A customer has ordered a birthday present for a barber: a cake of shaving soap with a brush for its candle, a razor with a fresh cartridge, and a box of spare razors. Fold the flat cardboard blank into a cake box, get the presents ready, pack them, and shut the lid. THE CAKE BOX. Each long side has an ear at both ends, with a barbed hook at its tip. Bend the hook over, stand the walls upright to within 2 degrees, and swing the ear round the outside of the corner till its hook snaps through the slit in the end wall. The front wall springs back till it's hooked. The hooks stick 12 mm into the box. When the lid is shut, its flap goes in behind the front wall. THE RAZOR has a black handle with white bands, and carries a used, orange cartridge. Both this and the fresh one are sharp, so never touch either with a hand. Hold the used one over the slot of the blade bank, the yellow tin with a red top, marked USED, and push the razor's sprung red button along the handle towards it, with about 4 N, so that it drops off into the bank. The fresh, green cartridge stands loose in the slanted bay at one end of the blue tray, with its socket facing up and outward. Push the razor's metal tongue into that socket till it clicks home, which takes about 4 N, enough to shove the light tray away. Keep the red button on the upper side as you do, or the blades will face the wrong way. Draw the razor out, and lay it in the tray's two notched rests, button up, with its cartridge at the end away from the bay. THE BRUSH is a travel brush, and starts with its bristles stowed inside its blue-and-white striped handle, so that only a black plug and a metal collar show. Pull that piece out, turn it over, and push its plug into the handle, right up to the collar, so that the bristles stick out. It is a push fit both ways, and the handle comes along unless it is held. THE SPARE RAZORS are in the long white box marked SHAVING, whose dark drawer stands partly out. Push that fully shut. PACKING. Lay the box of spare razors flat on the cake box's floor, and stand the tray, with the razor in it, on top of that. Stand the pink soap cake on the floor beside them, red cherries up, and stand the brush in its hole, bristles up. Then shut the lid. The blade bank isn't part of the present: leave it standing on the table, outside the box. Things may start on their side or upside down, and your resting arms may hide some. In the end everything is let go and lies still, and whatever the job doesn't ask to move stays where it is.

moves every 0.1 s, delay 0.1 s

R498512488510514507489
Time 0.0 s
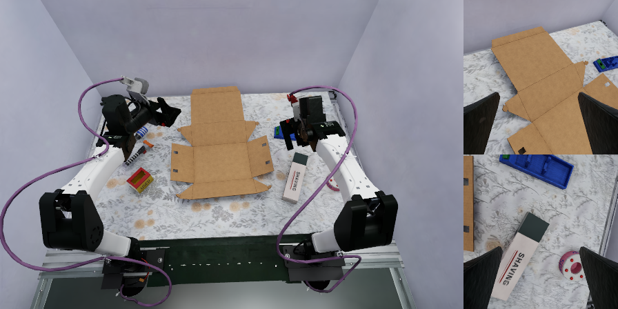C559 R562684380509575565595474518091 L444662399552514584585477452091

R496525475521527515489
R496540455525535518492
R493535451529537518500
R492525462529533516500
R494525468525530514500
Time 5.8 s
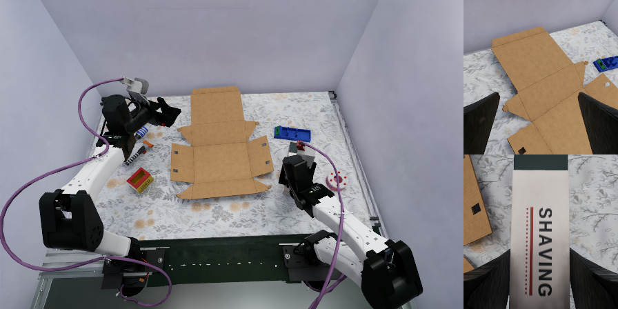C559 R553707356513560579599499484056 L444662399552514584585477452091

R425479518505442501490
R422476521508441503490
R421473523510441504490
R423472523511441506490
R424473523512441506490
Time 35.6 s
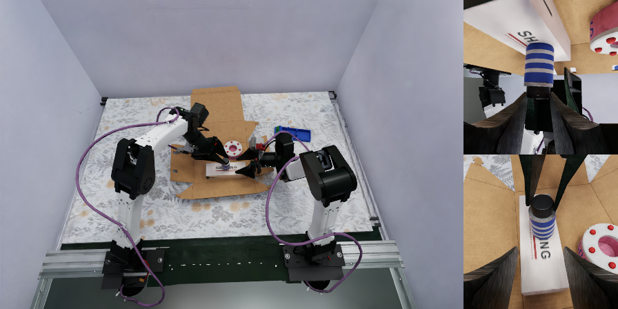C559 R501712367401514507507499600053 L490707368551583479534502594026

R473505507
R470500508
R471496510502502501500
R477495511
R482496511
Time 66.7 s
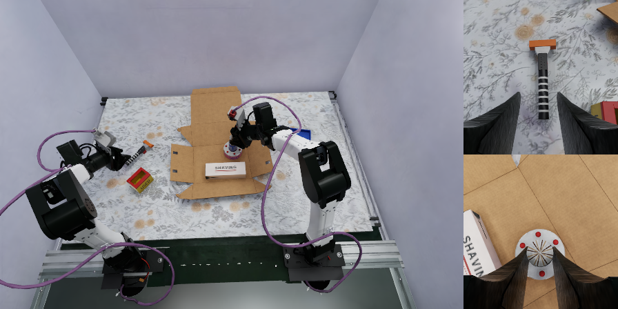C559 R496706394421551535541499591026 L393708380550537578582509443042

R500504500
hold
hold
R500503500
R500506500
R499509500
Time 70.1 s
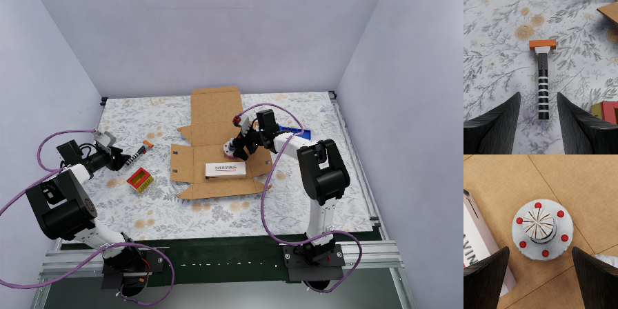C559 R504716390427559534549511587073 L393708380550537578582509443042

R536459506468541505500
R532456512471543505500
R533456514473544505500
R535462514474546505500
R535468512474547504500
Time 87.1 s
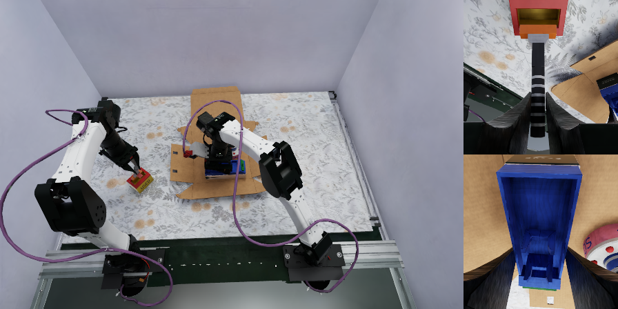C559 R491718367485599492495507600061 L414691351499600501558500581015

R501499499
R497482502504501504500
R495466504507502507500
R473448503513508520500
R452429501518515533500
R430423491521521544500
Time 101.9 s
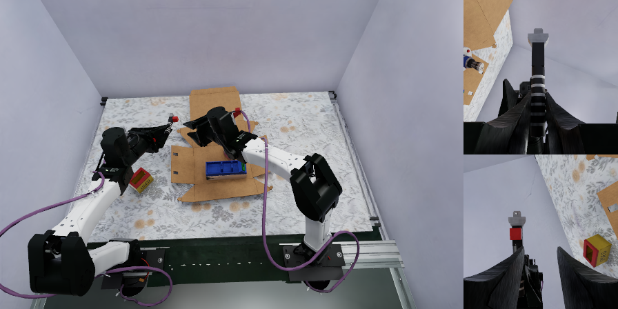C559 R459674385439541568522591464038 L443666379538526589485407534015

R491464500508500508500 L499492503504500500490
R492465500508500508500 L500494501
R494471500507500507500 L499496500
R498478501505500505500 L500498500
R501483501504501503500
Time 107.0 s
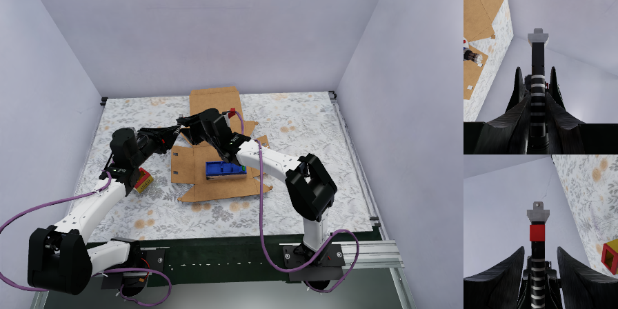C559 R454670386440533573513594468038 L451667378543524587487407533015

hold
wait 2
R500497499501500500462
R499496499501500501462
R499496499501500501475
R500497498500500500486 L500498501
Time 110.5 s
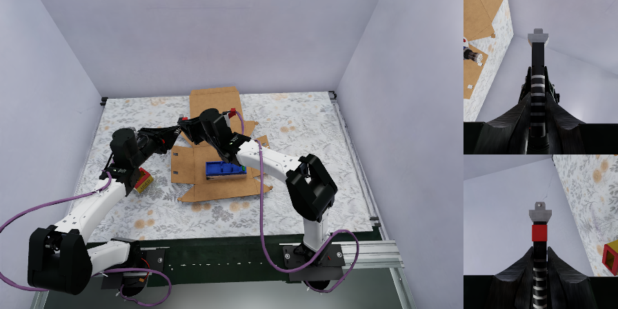C559 R454669386440533573513594468015 L451667378544524587487407533015

R501496503 L500504498
R501497502 L500505498
R501497503 L500505498
R501497502 L500505498
R501497502 L490503496505505504500
R501497502 L480501494510509506500
R511498497503495498490 L484509491524517516500
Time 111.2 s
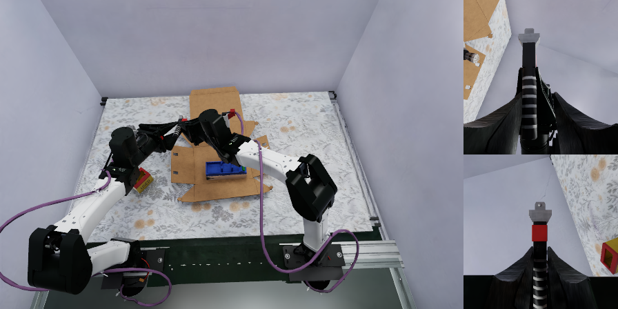C559 R453670385440534573513594467015 L451665379544523587487406532034

R522500492504490495490 L495519487536522525500
R537511484507476485490 L514532483541529531500
R549523480510465476490 L524541480542532534500
R554534479511458469490 L524542479542532534500
R551545475510455465490 L522541478543532533500
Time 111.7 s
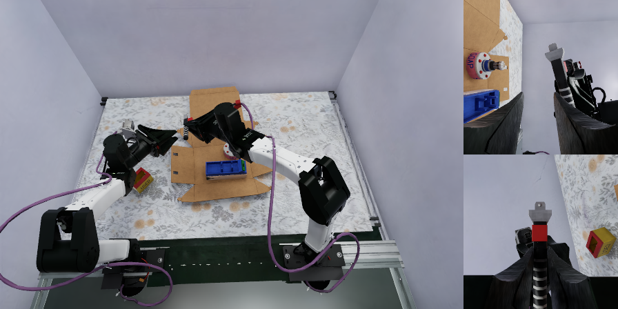C559 R462666383429534562527594479015 L449674377560509579517401498034

R546549470509453464490 L520541478542532532500
R544540471510452465490 L520543477540532532500
R543534474512450467490 L519546477538532531500
R546540477511451466490 L519546477536532530500
R552550476508451464490 L519545479536532529500
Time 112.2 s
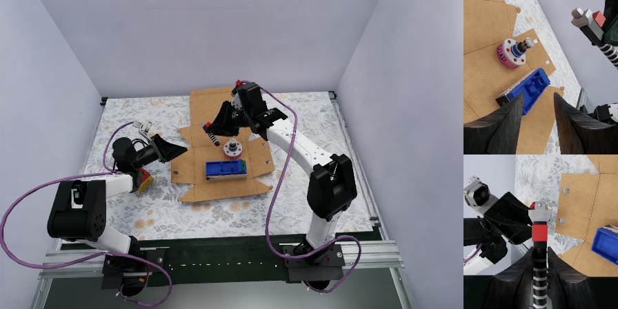C559 R479671379422553534561577520015 L455690372582507557542424450034

R554552472506451462490 L521546478534533529500
R556550469505450462490 L521546476534534529500
R559545467504449462490 L520548475534534530500
R561543472506450461490 L518544476532532527500
R563541479508450460490 L516541477531530525500
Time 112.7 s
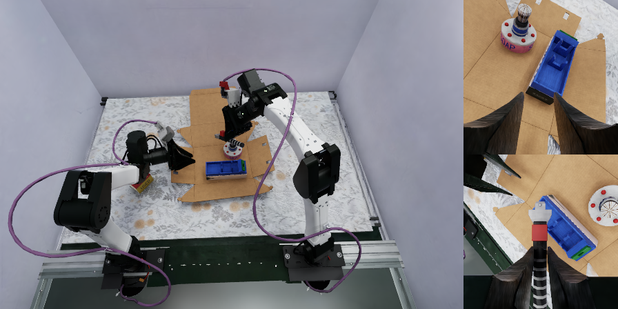C559 R494679376437577509561542567015 L462701370592520533538472412034

R561540484510451460490 L513533480521524518500
R560537489511452460490 L509525483513517513500
R556534488510453461490 L504519486504510508500
R552533487509454461490 L502514488499506505500
R544536482505461464490 L501511488496504503500
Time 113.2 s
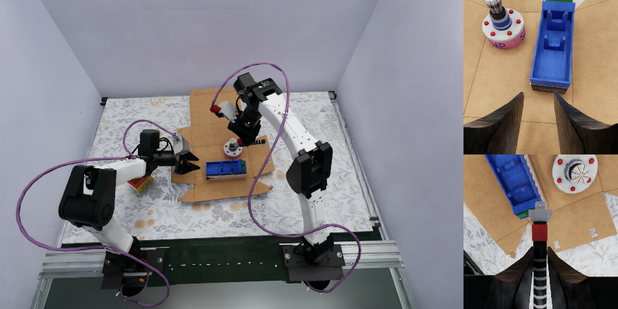C559 R511688376470595504527505596015 L467708367593531520520504402034

R536533480504467469490 L502510488495503502500
R520525485502478480490 L502509488494502501500
R509521488500488488490 L502508489494502501500
R505517492498494492490 L502508489494502501500
R506517491496498494490 L501507491495502501500
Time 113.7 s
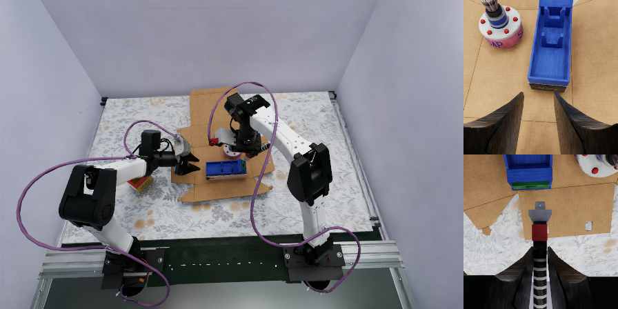C559 R517697371494600504495495600015 L467709366593533519518504402034

R508514490495498494490 L500504494497501500500
R509513488494499494490 L500501497
R510512488494499493490
R511512487494499493490
R511512487494499493490
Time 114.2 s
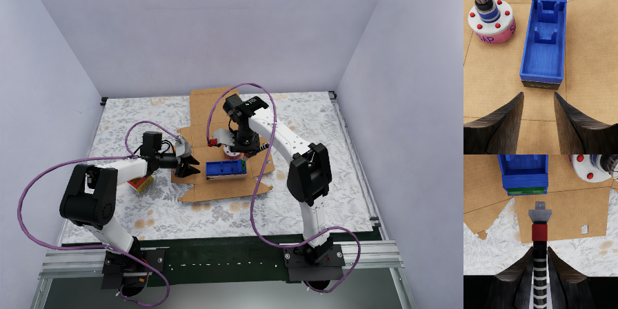C559 R516697372493600506494493600015 L467711365592535517517501402034

R511512487494499493490
R510510488494499494490
R507506491496499496490
R505504494496500497490
R504503495497500498490
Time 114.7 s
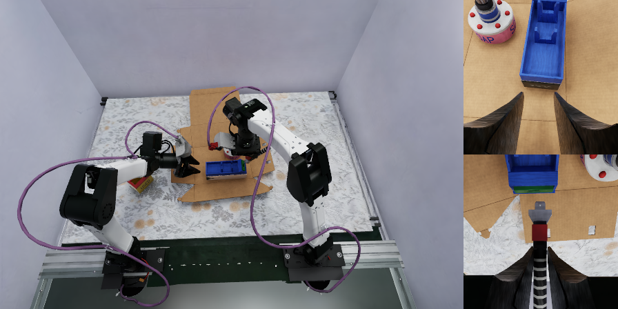C559 R517700370496600503493496600015 L467711365592535517517501402034

R502502497
R501502499
hold
hold
hold
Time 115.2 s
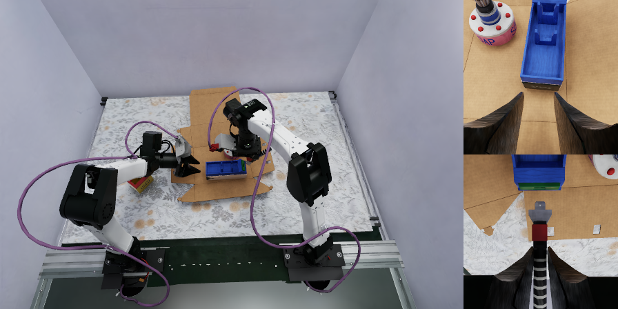C559 R519700369498600501493498600015 L467711365593534516517501401034

hold
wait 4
R499503501 L502505501500501500494
R498504501499499499490 L504510503501501500494
R496505501 L508512503501501500495
R495505501 L511514502
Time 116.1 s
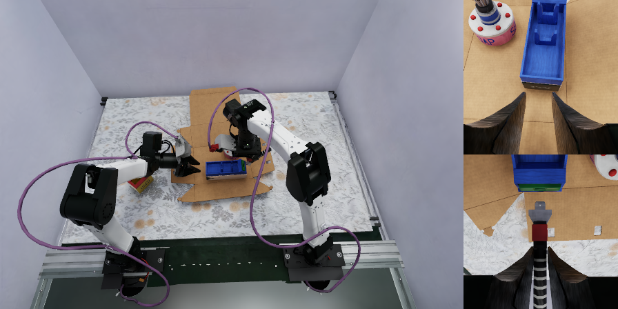C559 R519701369499600501493499600015 L467711365593533516517501401029

R494503501 L513512500499501500500
R493502501 L514509500
R493500501 L510507502
R494500502 L506506502
R495500502 L502507503
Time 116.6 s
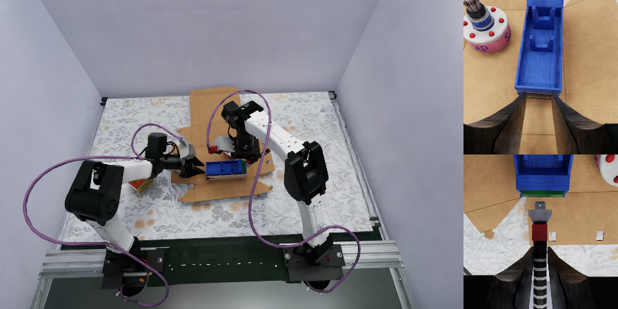C559 R518703368500600499492501600015 L472713365594532514515501401029

R496500503 L501508503499498503500
R496499503 L500508502499498503500
R496499503 L500508502499498503500
R496499503 L500508502499499503500
R497499502 L500506502
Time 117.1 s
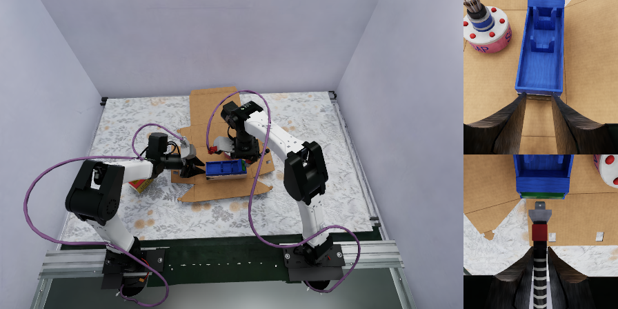C559 R517703368500600499492501600015 L472714365593532515515501401029

R498499502 L500503501
R498499501
L500498501
L500497501
L500497501
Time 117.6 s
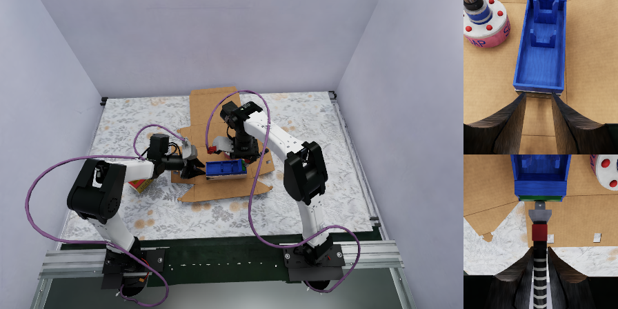C559 R517703369499600500492500600015 L472716365593534515516500401029

L501496502
L501496503
L501496503
L501496503
L500497501
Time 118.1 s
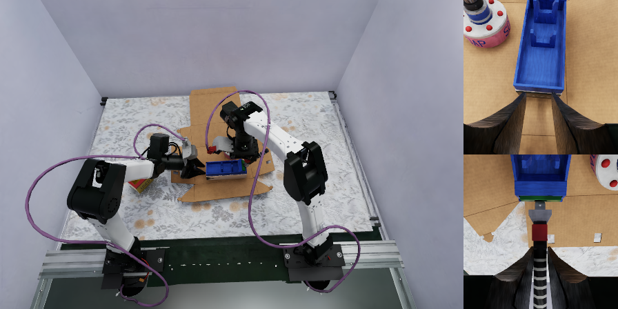C559 R517703369499600500492500600015 L472715365593535515516500401029

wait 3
R500499501
R500498501
R499499501501499500490
R499500501
R498501501
R497502501500498500490
R497504501
R496505502
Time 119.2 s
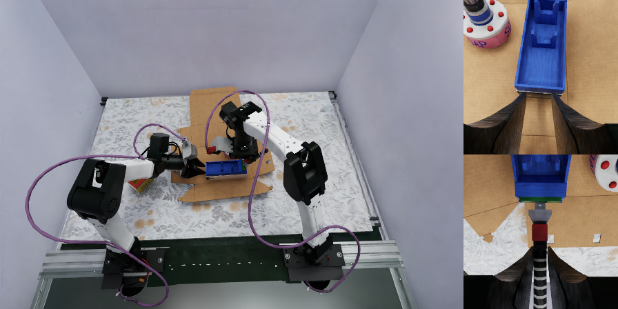C559 R516703369499600500492500600015 L472715365593535515516500401029

R497504502
R498503502
R498501502
R498500502
R499501502
R499501502
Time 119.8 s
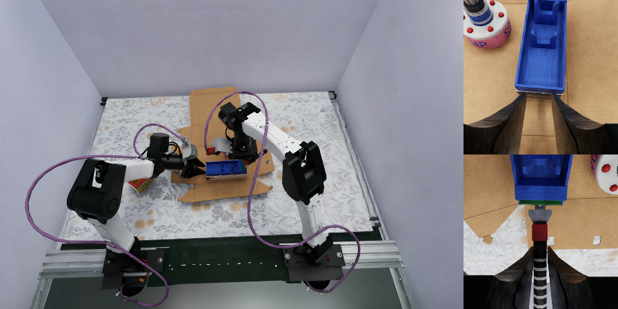C559 R516704369500600500491500600015 L472715365593534515516500401029

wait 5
R498501500
R497503500
R495504500500499501490
R494505500
R493506500500498501490
R491507500
R492507500
R492507500
R495505500
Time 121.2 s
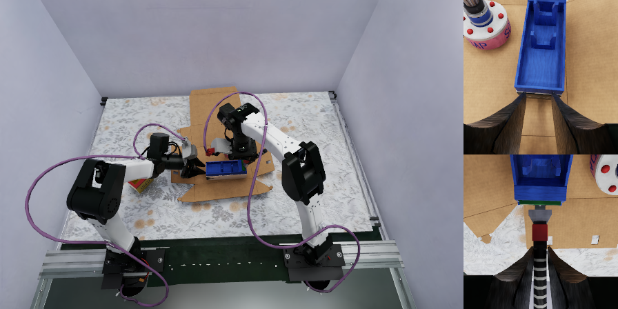C559 R516704369501600501490499599015 L472715365593534515516500401029

R499502500499501502490
R499503500
R498503500
R498503500
R498503500
R498503500
R498503500
R498503500
R498503500
R498503500
R498503500
R498502499
R498502500
R498502500
R498502500
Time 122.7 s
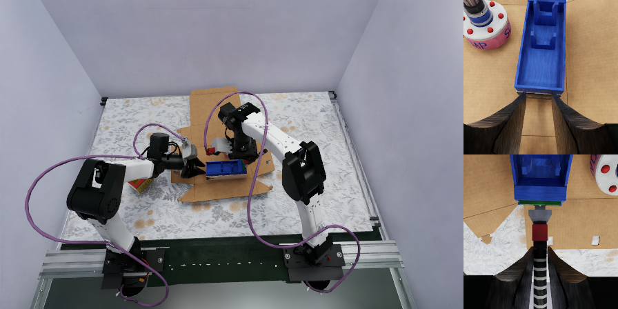C559 R516704369500600500490500600015 L472715365593534515515500401029

R498502500
R498502500
R499502500
R497503500
R498501499500499499490
R496502499
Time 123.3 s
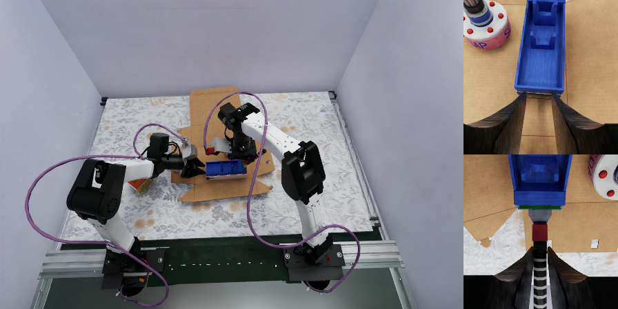C559 R515705369499600500490500600015 L472715365593534515516500401029

R494503498501498499490
R493505499501497499490
R491506499501497499490
R491506499501497499490
R491506499501497499490
R491506499500497499490
R491506499
R496503499500498500490
R500501499500499499490
hold
R499501498
R499501498
R499501499
R499501499
R499501499
R499501499
R499501499
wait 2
R504497498500501499490 L500500500500500500471
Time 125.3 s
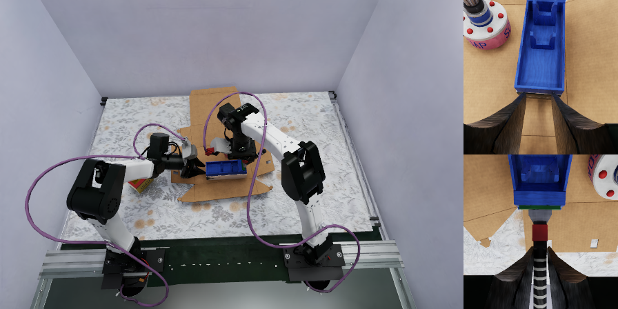C559 R515705369499600500490500599015 L472715365593534515516500401029

R508492497 L501500500500500500471
R515486496499502499490 L487494497497499501482
R521479495 L474489494494498502500
R528468493497502499490 L460480512488483505500
R534457492497502499490 L452473533484469508500
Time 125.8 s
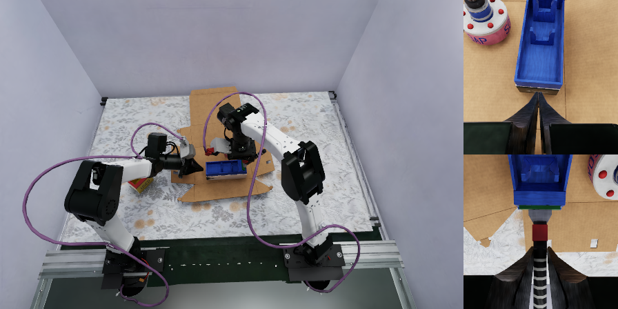C559 R515705369499600500490500599015 L468713365592535516518498402000

R515439495499501510490 L451477547480458510500
R493425499503501520490 L451486554476451512500
R458433500506499537490 L449499554474448513500
R435450499508497549490 L447507552472445513500
R431478492506496552490 L445515552472444513500
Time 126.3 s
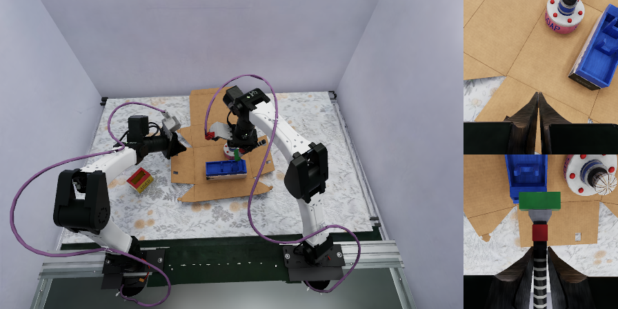C559 R509691372478597502491496599015 L452701383574548548559488420000

R429494494508496553490 L443524551471444513500
R447513498507499539490 L442533550472444513500
R463525504507500527490 L442536548473444513500
R480519506504501515490 L450539546478451512500
R493511504500502507490 L459542544482457510500
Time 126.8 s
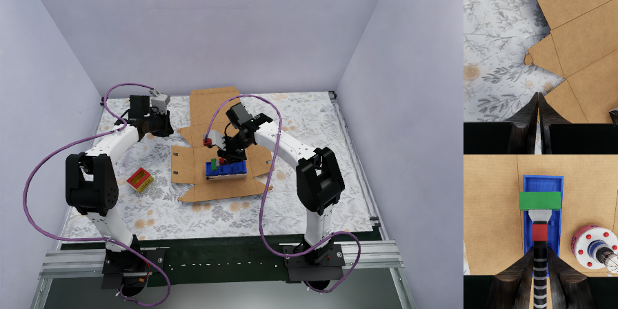C559 R492704366440580498490495599015 L436703405533569565594483471000

R497501505499502504490 L475542528487471507500
R500502503498502502490 L488541514491482505500
R503500502498502501490 L495535502494490504500
R504495501 L499528500496493503500
R505492500 L501524500497495503500
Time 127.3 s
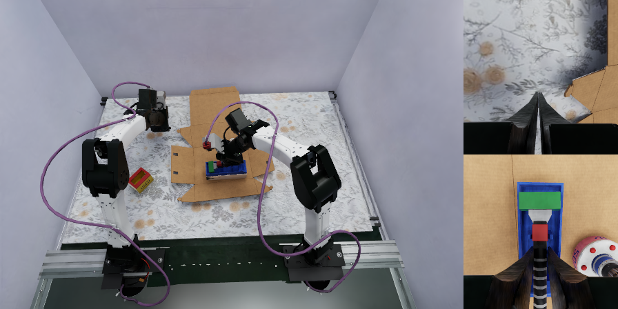C559 R489709367437578498490495599015 L429714415512578561599486499000

R505491500 L502524500498496503500
R505491500 L500522500498496503500
R505491500 L499520500499496503500
R505491500 L498519500498497503500
R505492500 L497520499498497503500
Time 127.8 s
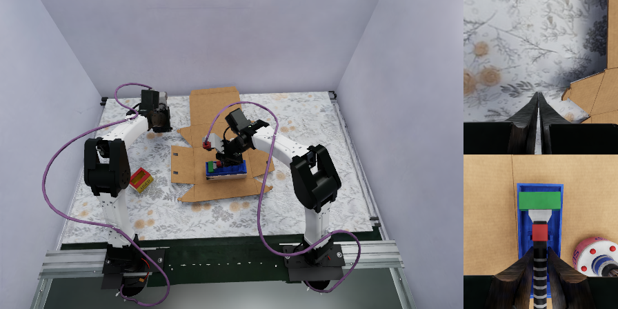C559 R489709367437577497490495599015 L431715415512578561599485500000

R504492499 L498520498498497503500
R504492499 L498519498498497503500
R503492500 L498517498498497503500
R502493500 L498512498498498502500
R501496500 L498504500
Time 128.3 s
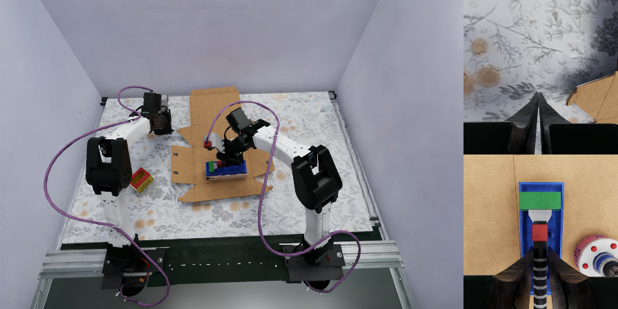C559 R490708367437577497491496600015 L431720414509580560599487502000

hold
L499498501
L500498501
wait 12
R502502501500501499490
R504502502
R504504503
R503506502499501499490
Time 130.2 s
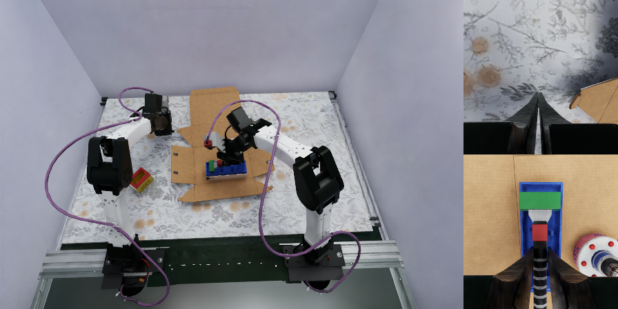C559 R490707367436577498492496600015 L430721415508580560599488503000

R502508501
R501510500498500498490
R501515501497500498490
R500520501497500497490
R500520501497500497490
R500517501497500498490
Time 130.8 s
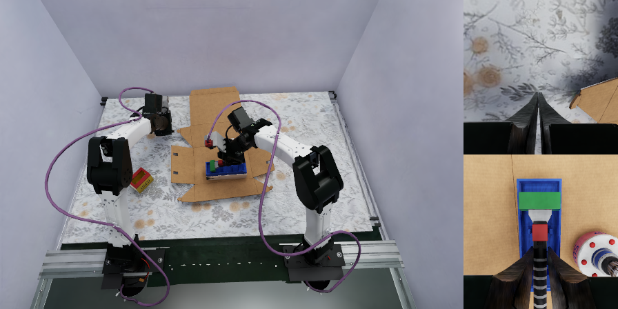C559 R491708367437578498492497600015 L430721415508580560599488503000

R500513501
R500510501
R500510501
R500510501
R500509501
R500507501
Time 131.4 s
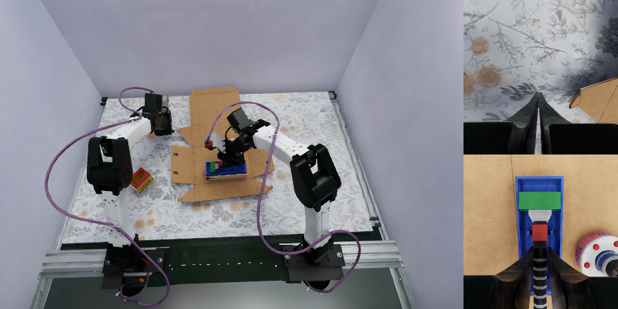C559 R491711367438578496492498600015 L430720415508580560599488503000

R501503500
R501502500
R502502500
R502502500
R502502500
R502502499
R502502499
R502502500
R502502499
R502502499
R502502499
R502502500
R502501500
